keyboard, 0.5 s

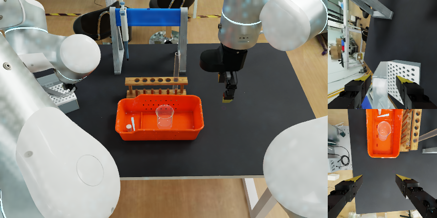R 187 638 603, 1 100 0, -2 0 100, 83. L -365 715 737, -43 73 53, 31 67 -67, 53. Camera 854, 0 77 64, 100 0 0

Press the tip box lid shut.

L> d11 f32 s35
